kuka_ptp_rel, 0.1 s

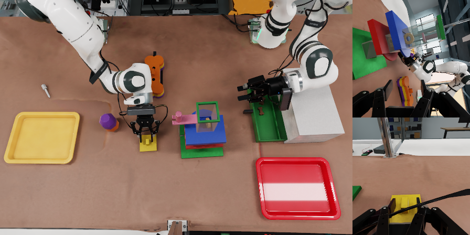R joints 18 41 21 -111 -131 133 145, 613 -143 44, 87 5 -49, 6 -100 1, 49. L joints 7 5 -10 -144 -92 107 74, 459 264 227, 14 -97 -21, -22 -24 95, 62. Camera 874 25 1039, -35 -3 -93, -1 100 -2

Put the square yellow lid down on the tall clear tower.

R: PTP_REL {A1 0.06, A2 -0.01, A3 -0.09, A4 0.07, A5 0.05, A6 0.17, A7 0.02}
R: GRIP(45.8)
L: GRIP(61.7)
